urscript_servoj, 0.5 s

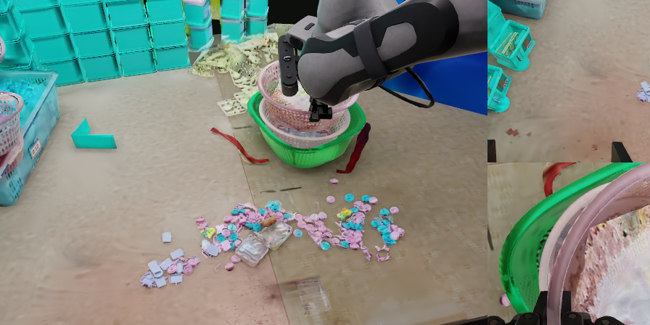R joints -5 23 11 -110 -15 148 -64, 694 -253 174, 28 -4 -96, 94 -19 28, 13. L joints 4 -63 5 -162 2 125 8, 346 352 382, 45 0 -90, -3 -100 -1, 88. Camera 60 45 712, 69 -15 -71, -22 -98 0
servoj([-0.0954, 0.4024, 0.1895, -1.9156, -0.2562, 2.5760, -1.1201]) # right
rq_move(216) # right
servoj([0.0703, -1.1000, 0.0935, -2.8267, 0.0273, 2.1841, 0.1422]) # left
rq_move(0) # left

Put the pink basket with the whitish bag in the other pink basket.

servoj([-0.0545, 0.4656, 0.1465, -1.9353, -0.3303, 2.6569, -1.0337]) # right
rq_move(255) # right
